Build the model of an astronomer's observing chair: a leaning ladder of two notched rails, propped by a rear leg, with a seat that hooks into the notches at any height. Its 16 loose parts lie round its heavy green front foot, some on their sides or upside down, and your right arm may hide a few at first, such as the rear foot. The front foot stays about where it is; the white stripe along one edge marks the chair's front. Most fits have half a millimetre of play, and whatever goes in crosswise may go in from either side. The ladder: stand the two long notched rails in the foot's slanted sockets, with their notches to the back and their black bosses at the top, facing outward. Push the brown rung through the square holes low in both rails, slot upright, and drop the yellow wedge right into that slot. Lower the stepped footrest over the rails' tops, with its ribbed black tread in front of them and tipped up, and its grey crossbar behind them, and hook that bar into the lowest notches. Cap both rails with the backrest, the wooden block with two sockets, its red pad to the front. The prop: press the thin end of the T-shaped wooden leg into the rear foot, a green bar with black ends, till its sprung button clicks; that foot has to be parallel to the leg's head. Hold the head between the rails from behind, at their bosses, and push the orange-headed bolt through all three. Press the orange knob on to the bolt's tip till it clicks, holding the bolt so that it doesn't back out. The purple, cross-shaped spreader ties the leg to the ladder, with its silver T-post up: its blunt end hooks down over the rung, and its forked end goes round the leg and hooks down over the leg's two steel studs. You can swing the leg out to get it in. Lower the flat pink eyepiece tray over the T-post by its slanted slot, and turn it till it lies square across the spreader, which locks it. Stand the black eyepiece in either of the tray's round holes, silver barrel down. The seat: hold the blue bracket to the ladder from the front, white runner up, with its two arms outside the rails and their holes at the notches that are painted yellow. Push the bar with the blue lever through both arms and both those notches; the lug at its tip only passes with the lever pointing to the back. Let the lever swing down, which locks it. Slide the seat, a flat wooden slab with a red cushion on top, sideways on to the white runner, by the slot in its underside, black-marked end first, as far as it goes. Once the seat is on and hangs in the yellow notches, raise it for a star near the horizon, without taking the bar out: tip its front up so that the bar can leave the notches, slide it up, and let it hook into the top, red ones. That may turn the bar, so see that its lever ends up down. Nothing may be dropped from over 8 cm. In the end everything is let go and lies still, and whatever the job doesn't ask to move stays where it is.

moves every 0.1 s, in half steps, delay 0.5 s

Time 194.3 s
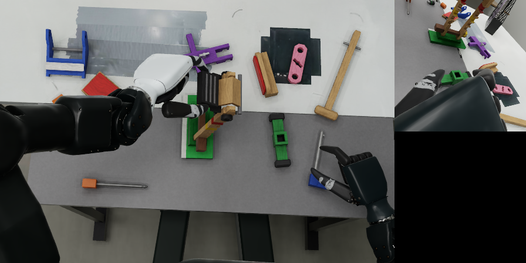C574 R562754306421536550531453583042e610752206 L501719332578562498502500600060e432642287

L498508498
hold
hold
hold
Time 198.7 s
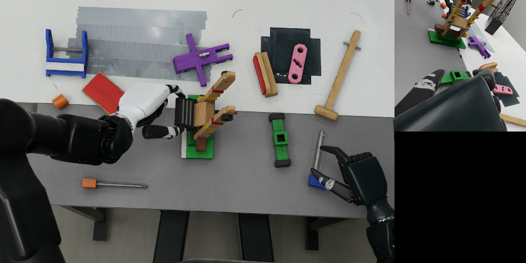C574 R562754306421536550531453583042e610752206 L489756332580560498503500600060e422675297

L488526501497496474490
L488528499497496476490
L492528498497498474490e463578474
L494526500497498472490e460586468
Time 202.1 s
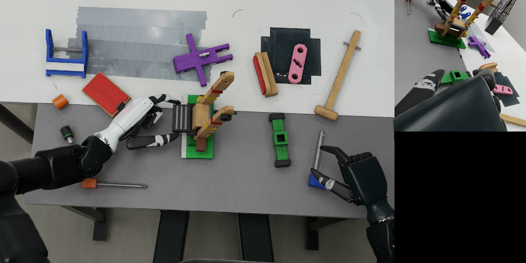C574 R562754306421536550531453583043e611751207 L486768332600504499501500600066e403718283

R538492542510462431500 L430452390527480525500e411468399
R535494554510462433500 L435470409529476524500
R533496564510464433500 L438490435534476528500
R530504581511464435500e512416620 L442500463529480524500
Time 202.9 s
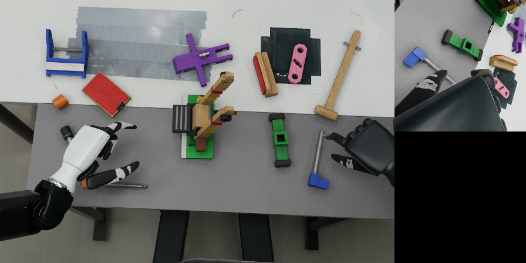C574 R570757315448582524458452577035e627730232 L463754313595525519489469595066e380708261

R518528617513464441500e415418637
R499526588510476463500
R489532559509484479500 Le495512480
R489530523501492490500 Le495514480
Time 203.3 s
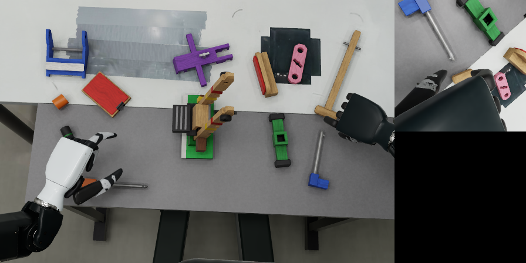C574 R574765329480596518424474559035e626712255 L454754309589533531486456589066e376709253

R494518504e485496515 L496502498
R496504502e494490508 L500504498
R498498504 L500498500
R498494506
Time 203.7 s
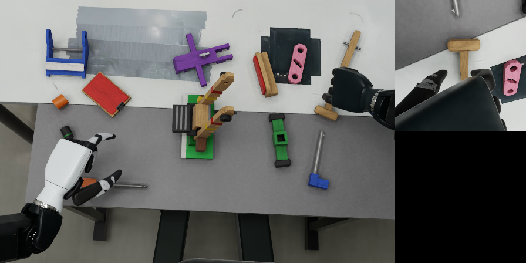C574 R579772347509597523409498542035e615699276 L454754309589533530486457589066e376709252

hold
hold
hold
hold
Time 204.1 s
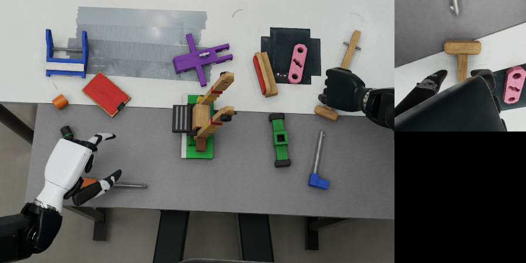C574 R578776348512597523408502540035e612700279 L454754309589533531485457589066e375711250

hold
hold
R500512500
R500522502
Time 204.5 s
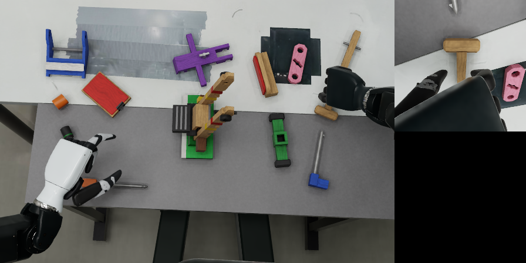C574 R578776348512597523408501540035e612700279 L454755309589533531485457589066e375711250

R500528500
R502528496e485496513
R502524498e485488517
R502514504
R498508508
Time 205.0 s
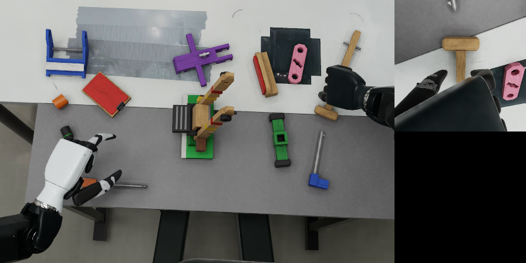C574 R578776349511597524408500540035e612700279 L454754309589533531485457589066e375711250

R496508504
R500510502e487490513
R500510504e485488515
R500504504
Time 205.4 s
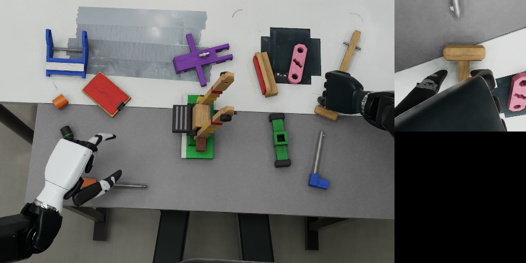C574 R579781348511597523408501540035e609700281 L454754309589533531485457589066e375711250

R496498506
hold
hold
R498500498500500500468
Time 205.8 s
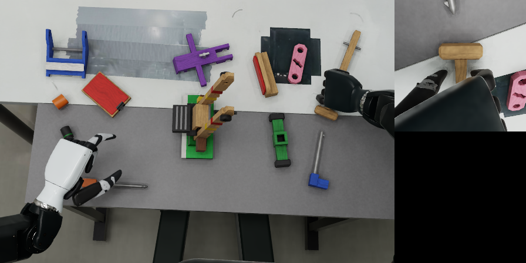C574 R579783349511597523409501540035e608700282 L454754309589533531485457589066e375711250

R498500498500500502468
R500500500500500500491
R500502500500500500491
R500502498500500500491
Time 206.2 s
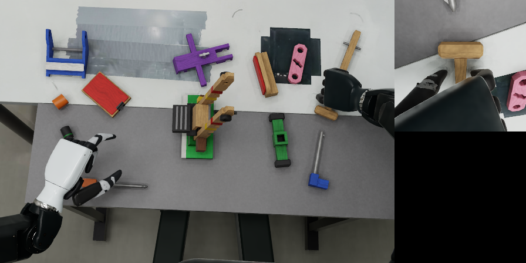C574 R579783350511597523408501540035e606699284 L454754309589533531485457589066e375711250

hold
hold
hold
hold
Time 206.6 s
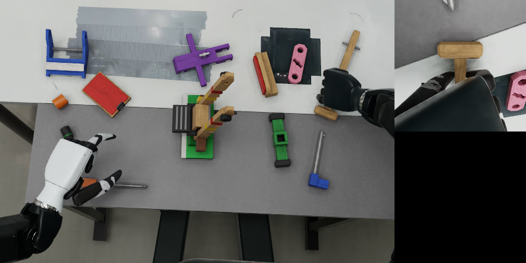C574 R578783350511597523408501540015e607699283 L454754309589533531485457589067e375711250

R502466500500502502491
R502432498500504504491
R477406487499520526491
R453392476499538548491e552446457
R440398459493542556491e553456449
R439406451489542557491
R439406453483542557491
R443408453479540557491
R452412456475538555491
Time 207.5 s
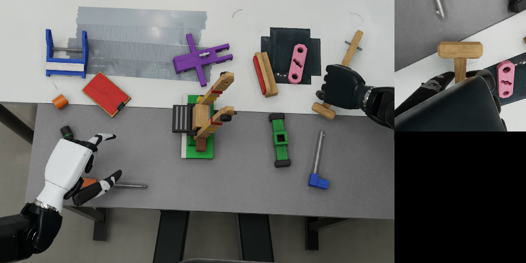C574 R573771347500598521414489549015e611693280 L454754309589533531485457589067e375711250

R458414456471534556491
R464414460467528558491
R470414462467524558491
R478418465465518558491
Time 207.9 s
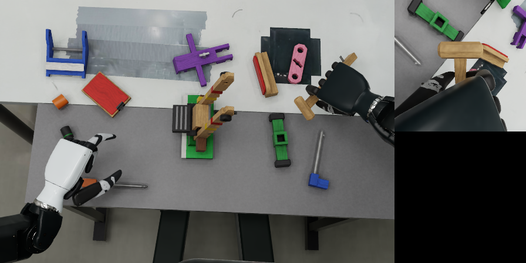C574 R559752339464592516444465576015e620687271 L454754309589533531485457589067e375711250

R482424465461512558491
R491450474465502552491
R495472482468496548491e509534487
R504518494476496533491e504550496
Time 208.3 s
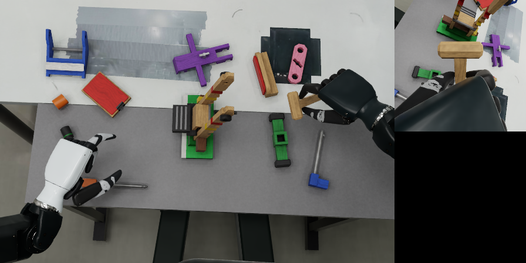C574 R550735330431572508480471593015e625685264 L454754309589533531485457589067e375711250

R504552496485496521491
R500544496489498511491
R498520496494500504491
hold
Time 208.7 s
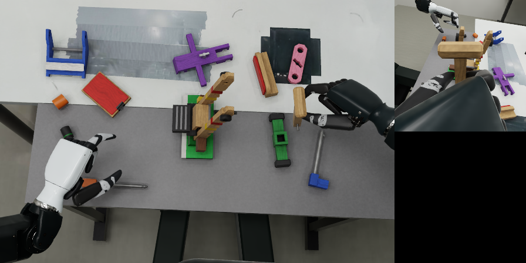C574 R546721324409540497493492599015e628686260 L454754309589533531485457589067e375711250

R498496498
R498496500
R498496500
R500496500
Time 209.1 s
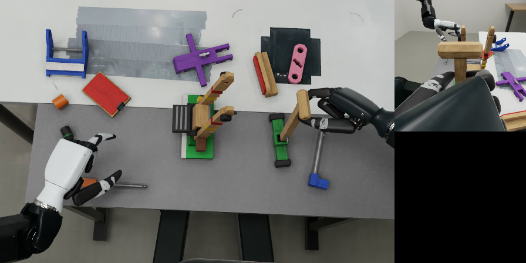C574 R546728323404528492492502600015e628693260 L454754309589533531485457589067e375711250

hold
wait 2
R498500500
R496500500504500502491
R496502500
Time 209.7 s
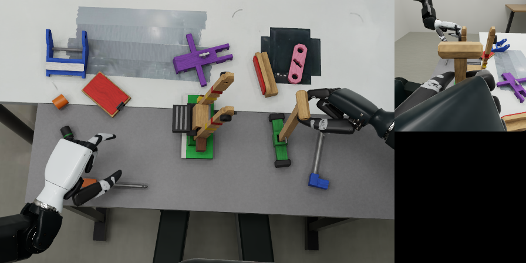C574 R546728323404528492492501600015e628694260 L454754309589533531485457589067e375711250

R500508498
R500506500
R500504500
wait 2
R502502496500498498491
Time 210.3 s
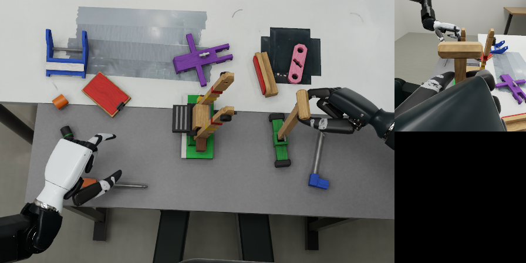C574 R546727323404526493492500600015e628694259 L454754309589533531485457589067e375711250

R502502492
R502504496
R502508500
R502512500
R502512500
R502512500e500520496
R502512500e500522496
R500516502
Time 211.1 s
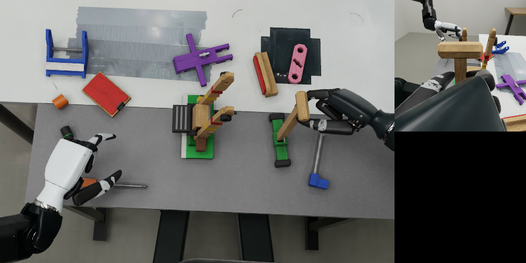C574 R546728323404526492492499600015e628694259 L454754309589533531485457589067e375711250

R498518500496500496491
R498514500
R496512500
R498510500e498516500
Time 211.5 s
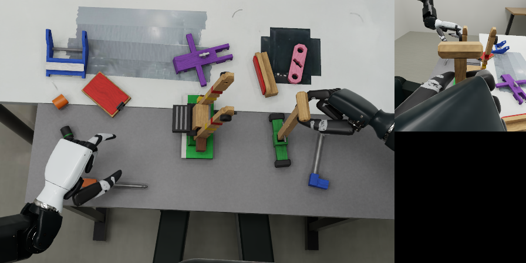C574 R546728323404526492491498600015e628696259 L454754309589533531485457589067e375711250

R498508500e500514498
R500506500
R500506498
R500504498
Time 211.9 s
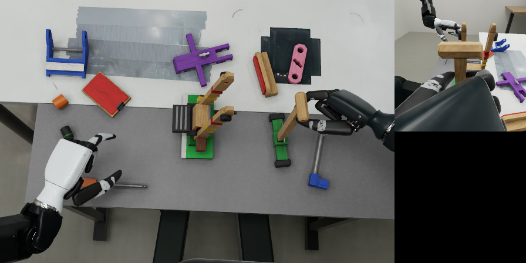C574 R546730323404527492492500600015e628698259 L454754309589533531485457589067e375711250

R502504500
hold
hold
hold
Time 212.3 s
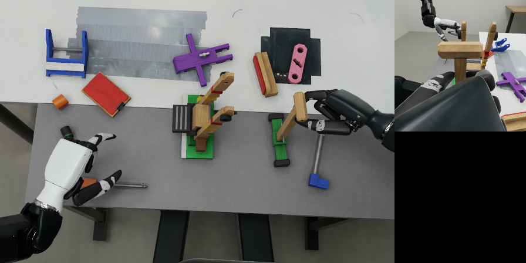C574 R546731324404527492491500600015e628700259 L454754309589533531485457589067e375711250

R498504498
R496504498
R498514500
R500520500
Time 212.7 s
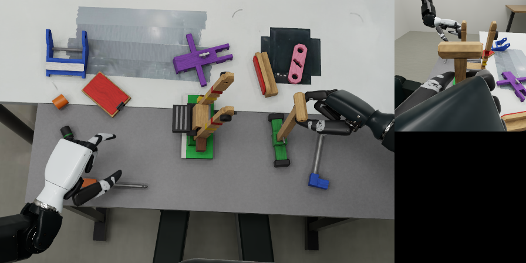C574 R546731323404527492491500600015e628700259 L454754309589533531485457589067e375711250

R500520500
R502514500
R502516500e500520494
R502520500e500522494
R504526500496504498491
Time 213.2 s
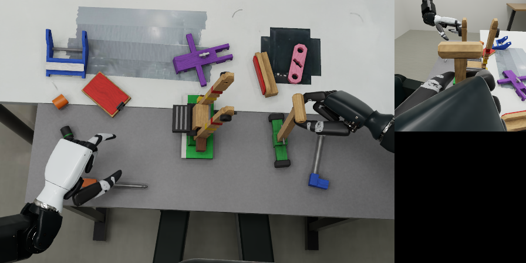C574 R545733323404528491491500600015e627700259 L454754309589533531485457589067e375711250

R508530500496504494491
R508534498494502492491
R508532498494502494491
R508522498
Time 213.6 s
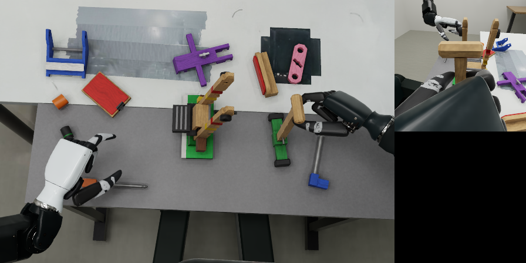C574 R545733323404527491490498600015e627702259 L454754309589533531485457589067e375711250

R506518500
R506518500
R506518498
R506518498
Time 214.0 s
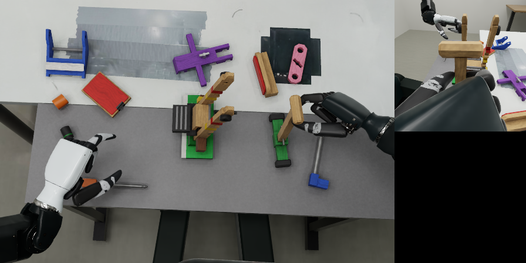C574 R545735323404528492491499600015e627704259 L454754309589533531485457589067e375711250

R506516498
R504514498
R504512498
R504510498
R502508498
R502506500
R502506500
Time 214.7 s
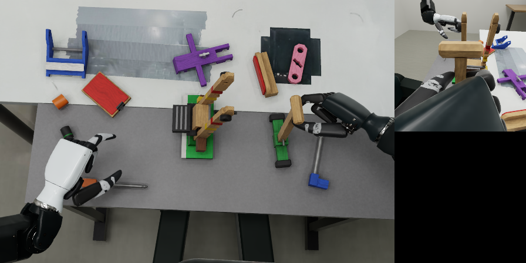C574 R545736324404527492491499600015e627704259 L454754309589533531485457589067e375711250

R502506498
R502506498
R502506500
R502506500
R502506498
R502504500
R502506500
R502506498
R502492498500500500491
R502478498502500502491
R502472496
R502464496502498504491
R498468498504498504491
R494470502506498506491
R492470504506498506491
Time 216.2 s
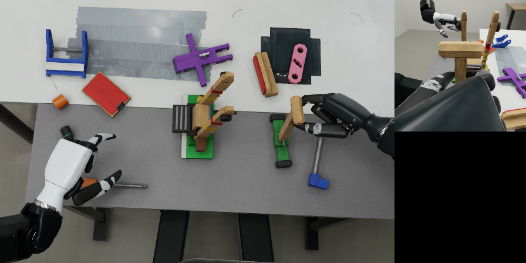C574 R546736323404528492492500600015e627704259 L454754309589533531485457589067e375711250

R492470504506498506491
R492470502506498506491
R492470502504498506491
R494476504504500504491
